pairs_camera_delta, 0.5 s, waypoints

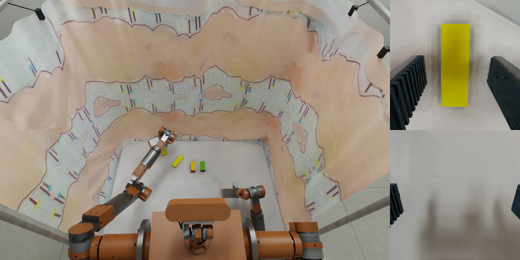R 211 345 1288, -2 23 97, 100 -1 3, 87. L -213 107 1493, -13 36 92, 88 -38 28, 48. Camera 1336, 1 -57 -82

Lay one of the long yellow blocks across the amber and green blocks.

R: position x=+6 y=+2 z=-4 rotation rx=+0.5 ry=+0.2 rz=+0.0 grip=+1 | L: position x=+0 y=+2 z=+3 rotation rx=-0.2 ry=+0.0 rz=+0.1 grip=-1
